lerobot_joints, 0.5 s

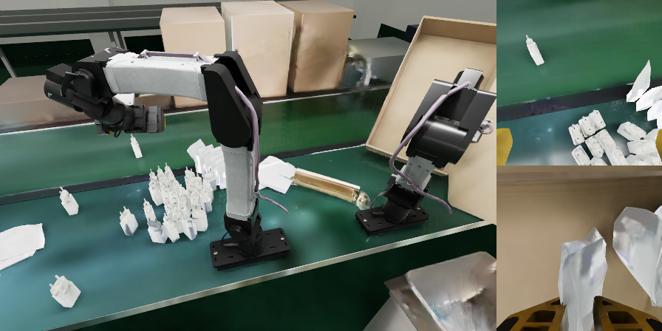R joints -55 57 39 -27 -2 88, 178 -454 170, 44 -57 -70, -42 55 -72, 14. L joints 60 90 88 -69 45 63, 265 442 263, 72 -14 -68, -18 -98 1, 94. Camera -361 305 613, 74 -19 -65, -24 -97 0
{"right_j1.pos": -55.3, "right_j2.pos": 57.1, "right_j3.pos": 39.4, "right_j4.pos": -26.6, "right_j5.pos": -1.5, "right_j6.pos": 88.2, "right_grip.pos": 14, "left_j1.pos": 60.3, "left_j2.pos": 90.4, "left_j3.pos": 87.8, "left_j4.pos": -68.6, "left_j5.pos": 44.7, "left_j6.pos": 62.6, "left_grip.pos": 100}

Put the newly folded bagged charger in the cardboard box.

{"right_j1.pos": -57.3, "right_j2.pos": 58.2, "right_j3.pos": 36.2, "right_j4.pos": -21.7, "right_j5.pos": -4.4, "right_j6.pos": 85.4, "right_grip.pos": 0, "left_j1.pos": 60.3, "left_j2.pos": 90.4, "left_j3.pos": 87.8, "left_j4.pos": -68.6, "left_j5.pos": 44.7, "left_j6.pos": 62.6, "left_grip.pos": 100}
